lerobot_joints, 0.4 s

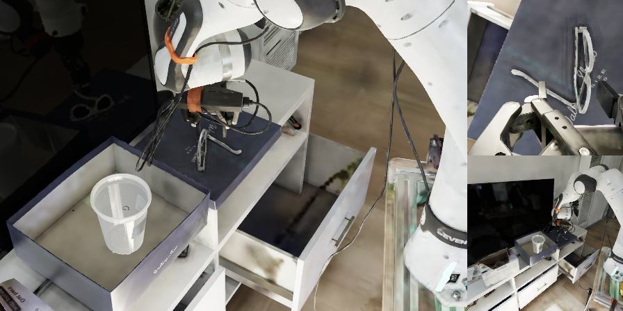R joints 0 43 -30 -115 38 150 27, 498 -307 606, 1 -2 -100, 99 13 0, 56. Camera 218 695 1490, 16 -72 -68, -98 -22 0
{"j1.pos": 0.1, "j2.pos": 42.7, "j3.pos": -29.7, "j4.pos": -115.1, "j5.pos": 38.3, "j6.pos": 149.6, "j7.pos": 26.8, "grip.pos": 65}

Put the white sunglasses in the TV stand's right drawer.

{"j1.pos": 0.3, "j2.pos": 43.8, "j3.pos": -29.4, "j4.pos": -111.8, "j5.pos": 37.7, "j6.pos": 146.9, "j7.pos": 27.7, "grip.pos": 64}
